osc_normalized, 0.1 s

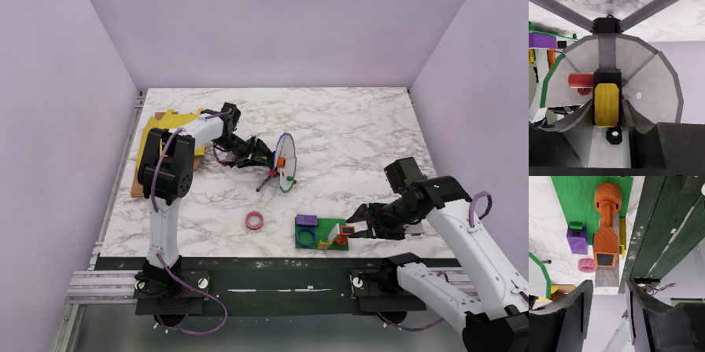R 119 -195 149, 1 30 -96, -100 -2 -2, 36. L 356 21 102, -20 -76 -61, 96 -27 2, 26. Camera -107 49 848, 48 -1 -88, -1 -100 0

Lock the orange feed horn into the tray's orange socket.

[0.030, 0.015, 0.109, 0.027, -0.116, 0.162, 0.32, 0.000, 0.000, 0.000, 0.000, 0.000, 0.000, 1.00]
